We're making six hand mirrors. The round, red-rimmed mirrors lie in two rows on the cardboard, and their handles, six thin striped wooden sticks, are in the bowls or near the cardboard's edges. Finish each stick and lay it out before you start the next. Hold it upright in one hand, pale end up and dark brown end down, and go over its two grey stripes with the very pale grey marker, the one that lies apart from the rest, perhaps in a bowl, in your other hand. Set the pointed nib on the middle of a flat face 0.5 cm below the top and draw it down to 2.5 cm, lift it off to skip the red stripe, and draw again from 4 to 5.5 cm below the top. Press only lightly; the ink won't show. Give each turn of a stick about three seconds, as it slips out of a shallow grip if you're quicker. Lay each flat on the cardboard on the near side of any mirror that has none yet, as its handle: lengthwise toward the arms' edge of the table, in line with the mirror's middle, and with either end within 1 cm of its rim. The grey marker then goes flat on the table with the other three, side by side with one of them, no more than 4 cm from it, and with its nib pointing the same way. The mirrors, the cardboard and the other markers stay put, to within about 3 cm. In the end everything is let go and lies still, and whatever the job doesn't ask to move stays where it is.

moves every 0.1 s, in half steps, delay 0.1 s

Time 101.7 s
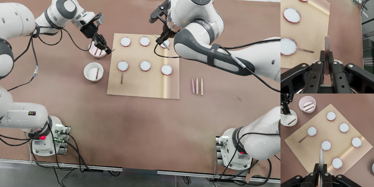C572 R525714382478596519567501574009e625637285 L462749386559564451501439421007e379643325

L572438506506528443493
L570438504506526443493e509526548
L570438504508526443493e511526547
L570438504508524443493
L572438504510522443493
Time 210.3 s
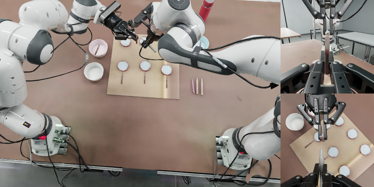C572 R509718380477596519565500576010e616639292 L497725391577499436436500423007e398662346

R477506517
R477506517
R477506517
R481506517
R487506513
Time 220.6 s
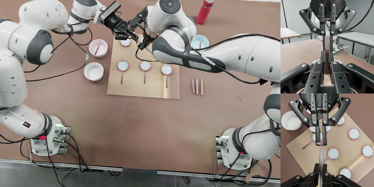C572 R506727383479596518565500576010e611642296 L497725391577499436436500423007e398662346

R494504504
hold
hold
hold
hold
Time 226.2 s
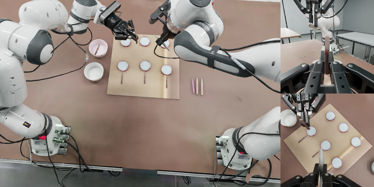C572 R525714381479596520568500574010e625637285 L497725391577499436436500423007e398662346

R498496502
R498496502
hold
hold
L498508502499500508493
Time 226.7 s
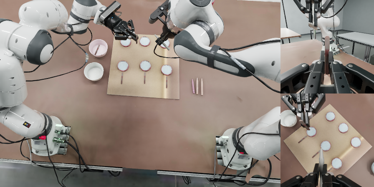C572 R525714381478596520568500574010e625637285 L497725391577499436436500423007e398662346

L496516506497500516493
L493530510494498528493
L489542515492498539493
L485550515491498547493
L483552515489498553493
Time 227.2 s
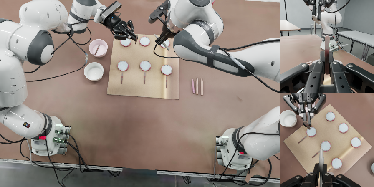C572 R525714382478596520568500574010e625637285 L496729393578505437438489422007e399662346

L483552515490496557493
L483550515490494559493
L483548513490492559493
L481546513490490557493
L479546513492488557493
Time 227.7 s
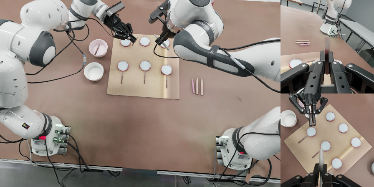C572 R525714382478596520568500574010e625637285 L494739397575525439449462423007e401661345

L477546513492486557493
L475544514492482557493
L475542514491482555493
L475542514493480555493
L475544514493478555493
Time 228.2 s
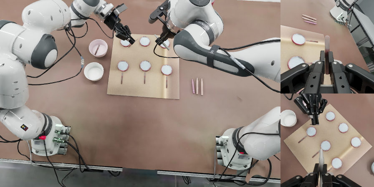C572 R525714381479596520568500574010e625637285 L492748400569545443473443423007e403661342

L475544514495476552493
L473542514495474552493
L471542512495472552493
L469542512497472550493
L469542510497470550493
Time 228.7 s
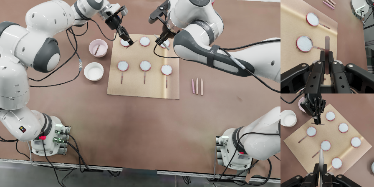C572 R525714381479596520568500574010e625637285 L489757404560563450505435424007e406660340

L469544510499468548493
L469544510499466548493
L466546508501466546493
L466544508501464546493e503486478
L467546510503464544493e505488480
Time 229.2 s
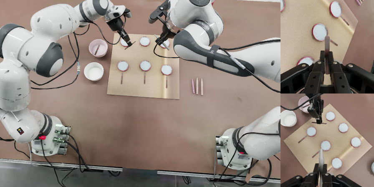C572 R525714381479596520568500574010e625637285 L487766407548578460540440431007e410660336

L467544512503462542493
L467544512505462542493
L467546512507460542493
L467548514509460542493
L469550516508460540493
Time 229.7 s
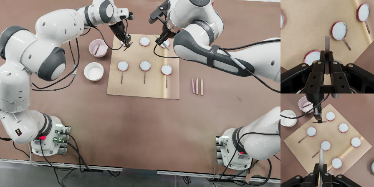C572 R525714381479596520568500574010e625637285 L483774410535589471570455444007e413660333

L469552516510460539493
L469554518512458537493
L469554520514458537493
L469554518514458535493
L471552518516458535493
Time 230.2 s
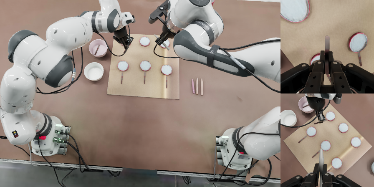C572 R525714381479596520568500574010e625637285 L481783413520597483590475465007e419663330

L473552518518458533493
L473552518520458531493
L475554516518464527493
L475554514515470523493
L477552513511482515493
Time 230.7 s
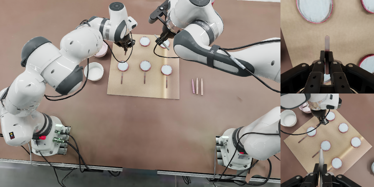C572 R525714381479596520568500574010e625637285 L479793415505600495599494489007e427668326

L479546515509490509493e513520511
L481536515504496506493
L485528513
L489524511
L491522513
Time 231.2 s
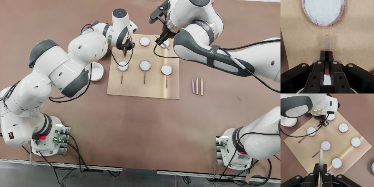C572 R525714381479596520568500574010e625637285 L477800416501600498600499495007e431672326

L493520512
L495522510
L497524510
L497518510
L497514510
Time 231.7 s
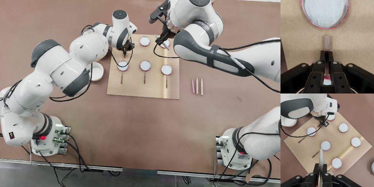C572 R525714381479596520568500574010e625637285 L477803416500600499600500495007e431673327

L497508508
L497506508
L497504508
L496504506
L496504506
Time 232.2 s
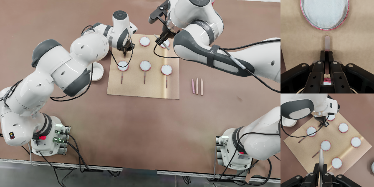C572 R525714381479596520568500574010e625637285 L477804417500600499600500495007e432674327

L494502504
L496500502
hold
hold
hold
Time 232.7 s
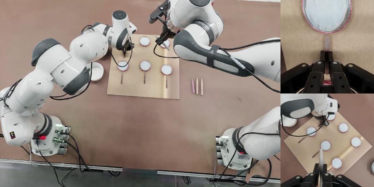C572 R525714381479596520568500574010e625637285 L476805418500600499600500495007e431674329

hold
hold
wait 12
L500498498500500500514
L500498498500500502513
L498500498500500502513
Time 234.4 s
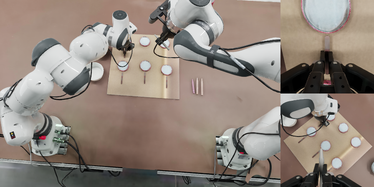C572 R525714381479596520568500573010e625637285 L476805418500600499600500495012e431674328

hold
hold
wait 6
L500492498
L500480498
L500452498
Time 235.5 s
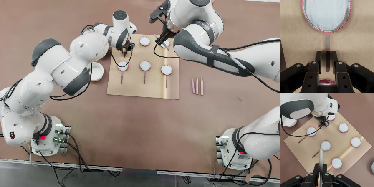C572 R525714381479596520568500573010e625637285 L476804418499600500600501495020e431674328

L500428498
L482400497500504498500
L462384496498508498500
L436404494498510496500
L417432493496512496500
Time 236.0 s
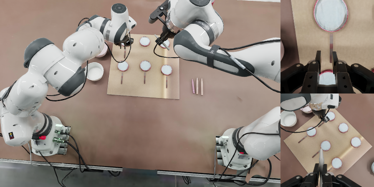C572 R525714381479596520568500573010e625637285 L473791420498600501600502494020e427668325

L415460491496514496500
L411480491496514498500
L414488495498516498500
L418488501500516496500e446460505
L418486507502516494500e442460506
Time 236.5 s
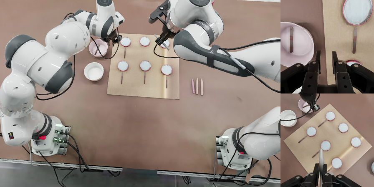C572 R525714381479596520568500573010e625637285 L456784419496600499599504488020e419659323

L416484509502514494500
L420482509501514492500
L428486508503514492500
L438492510504514494500
L450496509504514494500
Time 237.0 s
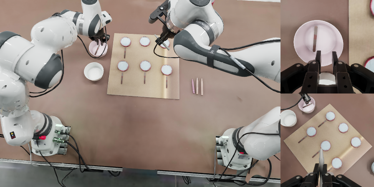C572 R525714381479596520568500573010e625637285 L440784420496600498598504483020e412654324

L463498510504512494500
L477502511504514496500
L487506513506514496500
L493508514506512496500
L497510514506512496500
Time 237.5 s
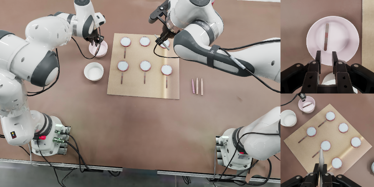C572 R525714381479596520568500573010e625637285 L431786420496600498597504477020e409653325

L501506516504510496500
L503508516504512494500
L507512518504512496500
L507514520506512496500
L507512520506510496500
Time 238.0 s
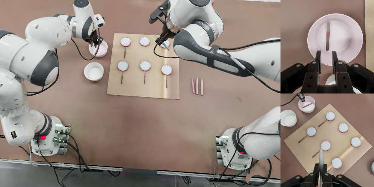C572 R525714381479596520568500573010e625637285 L430787419496600498596504473020e408653325

L507508522506508496500
L507506522504506496500
L507504522504506496500
L507504522504506496500
L507504520504504496500
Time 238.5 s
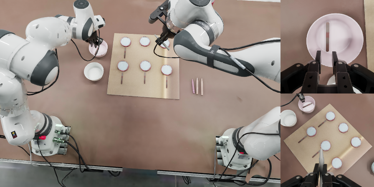C572 R525714381479596520568500573010e625637285 L430788419496600499595503470020e408653326

L507502516
L509502511
L508500507
L506500504
hold
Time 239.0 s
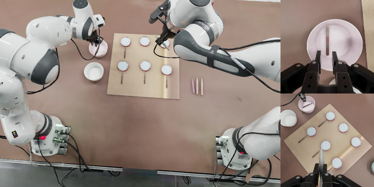C572 R525714381479596520568500573010e625637285 L430789421498600501595502469020e408653327

hold
hold
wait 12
L498512498
L498524496
L498544496
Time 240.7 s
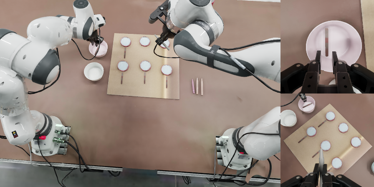C572 R525714381479596520568500573010e625637285 L431789422498600501595502469020e409654327

L496560498
L496568502
L497566508
L497552510
L499542512
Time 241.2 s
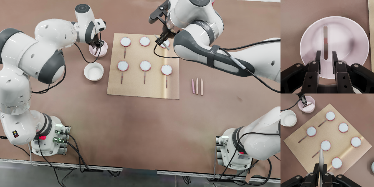C572 R525714381479596520568500573010e625637285 L430798420498600499595502469020e412657330

L501534514
L503526514
L503524516
L503524516
L503524516
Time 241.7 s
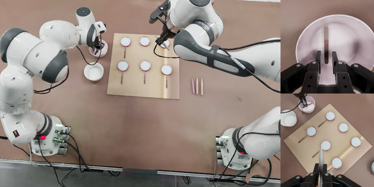C572 R525714381479596520568500573010e625637285 L430802420498600499595502469020e414660332

L503524514
L503522514
L503520514
L503518514
L503516514
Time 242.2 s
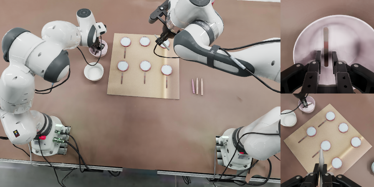C572 R525714381479596520568500573010e625637285 L430804420498600499595502469020e415661333

L503516514
L503516514
L503514514
L503514514
L503512514
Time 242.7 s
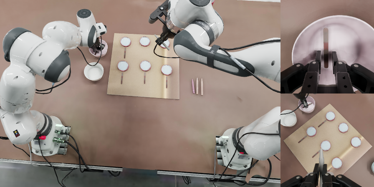C572 R525714381479596520568500573010e625637285 L430805420498600499595502469020e415661333

L503512514
L501510510
L500508506
L500506504
L500506502
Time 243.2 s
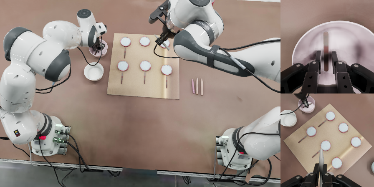C572 R525714381479596520568500573010e625637285 L430806421498600500595502469020e415662334

L500506502
L498506500
L498506500
L498506500500500502489
L498506500500500502489
L498506500500500502490
L494506498
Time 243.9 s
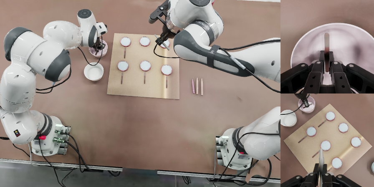C572 R525714381479596520568500573010e625637285 L431806422498600501595502469009e415662334

L494506498
L494506498
L494506498
L494506498
L494506498
L494506498
L494506498
L494506498
L494506498
L494506498
L494506498
L494506498
L494506498
L494506498
L494504498500498502490
L494502498500498502490
L494498498500498502492
L494492498500498502493
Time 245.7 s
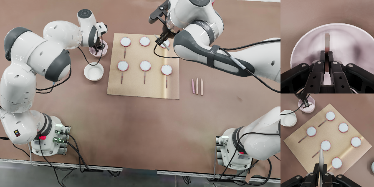C572 R525714381479596520568500573010e625637285 L431806422498600501595502469007e415662334

L494470498500498502493
L494448498500498502493
L494428498
L498408492
L501398482
L501394476
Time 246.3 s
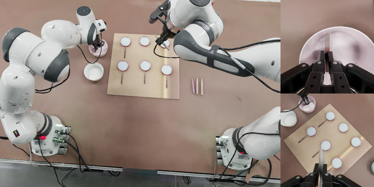C572 R525714381479596520568500573010e625637285 L430800424498600503595503468007e414660332

L500394474492504497493
L496398470488510493493
L498400468483520487493
L500400470481528483493
L504400472481534477493
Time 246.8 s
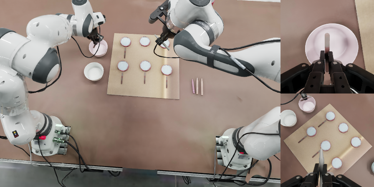C572 R525714381479596520568500573010e625637285 L432786424502600499593498463007e408654328

L510402471478538473493
L520404469480540467493
L530408466480540465493
L538412464482540465493
L544416461482540463493
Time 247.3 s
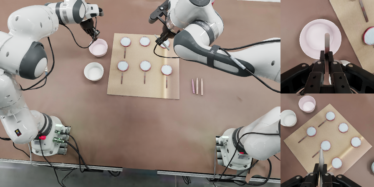C572 R525714381479596520568500573010e625637285 L434773422516598486579479442007e399650328

L550420461484540463493
L550422461486540463493
L552426461488538461493
L554430459490538461493
L554434459492538460493
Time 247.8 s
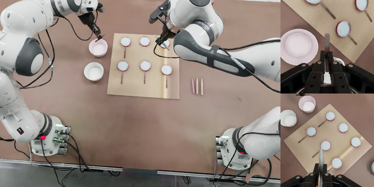C572 R525714381479596520568500573010e625637285 L444763417533590472554458428007e396649330

L554438459492536460493
L554440461493536458493
L554442463493534458493
L554446465495534456493
L554446465495534456493
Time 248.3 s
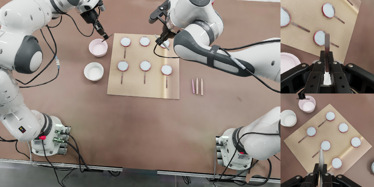C572 R525714381479596520568500573010e625637285 L456754411549578461523445420007e395650332

L552446465497532456493
L552446465497532456493e489510521
L552444465499530456493
L552442465501528454493
L550442465501526454493
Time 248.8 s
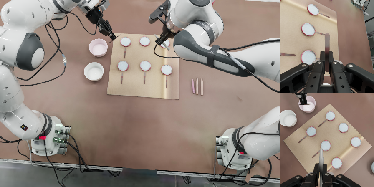C572 R525714381479596520568500573010e625637285 L466749407560564452494443418007e395652336

L550442463503526452493
L552442463503526452493
L552442463503524452493
L550442463505522452493
L550442463505522450493
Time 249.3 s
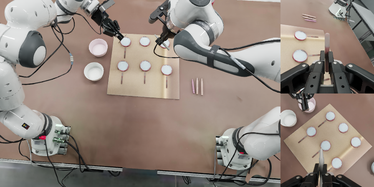C572 R525714381479596520568500573010e625637285 L478741402571543444464455419007e395655340

R492496495 L550442463507520449493
R481490487500498500491 L548442463507518449493
R469484480500496500491 L546444463507516451493
R463478478 L538446466505514458493
R463478480 L530450470504512464493
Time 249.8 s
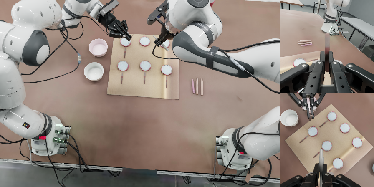C572 R524714380478596520567500574010e625637285 L488735397576525440446473420007e397658343

R467480484498498500491 L522454473504510468493
R475486488 L516458475502510470493
R479490491 L513462477502508474493
R482492493496498496491 L509464479503508476493
R484494493 L505466480501508482493
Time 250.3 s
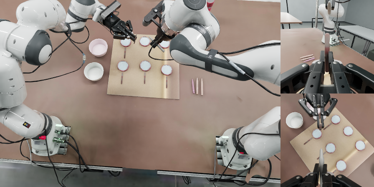C572 R518710376477595521565500576010e624637284 L495731394579510439440490421007e398660345

R484494495 L505466480501508482493
R482494495496498498491 L507464480501508482493
R482496497 L507466480501508482493
R484498499 L503470480499508486493
R486500499 L497472482500508492493
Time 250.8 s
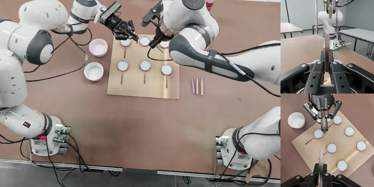C572 R517709375476595521565500576010e624637284 L497729393579504439439498421007e398662346

R488500501 L493474484498508494493
R488500501 L493472486498506496493
R488502503 L493472484498506496493
R490502505 L493474484498506498493
R492504504 L495478486498506498493
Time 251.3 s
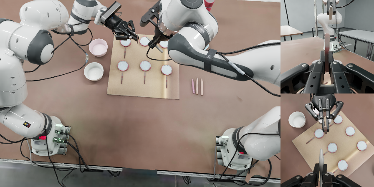C572 R516709375477595519564500577010e623637285 L498728393578501438438500422007e398662347

R496502502 L495484490
L496490492
L496496494
R504498498 L496498496
R504498498 L496498496
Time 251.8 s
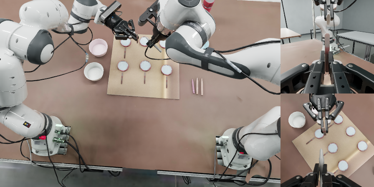C572 R515709376478596519564500577010e622638286 L498726392577499436436501423007e398662347

R504498496 L496500496
R504498496 L496502494
R502498496 L498504494
R504498496 L498504494
R504498496 L498504496
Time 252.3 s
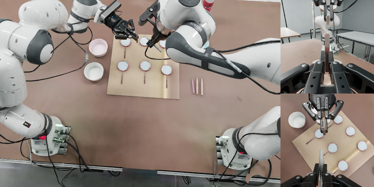C572 R515709376478596519564500576010e622638286 L497725392577500436436500423007e398662347

R504498496 L498502496
R504498496
R504498496
R504500496
R504502496
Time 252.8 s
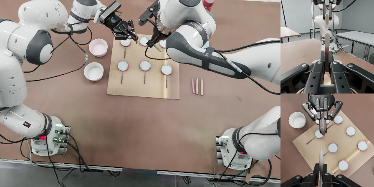C572 R515709376477596519565501576010e622638286 L497725391577500436436500423007e398662346

R502504498
R502504498 L502502502
L502504502
L502504502
L502502502
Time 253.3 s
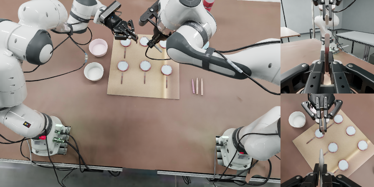C572 R515709375477596518565501576010e622637286 L497725391577500436436500423007e398661346

L502502502
L502502502
R489508509 L502502502
R481516515
R469526524
R460534533
R456538537
R460530535
R460524535
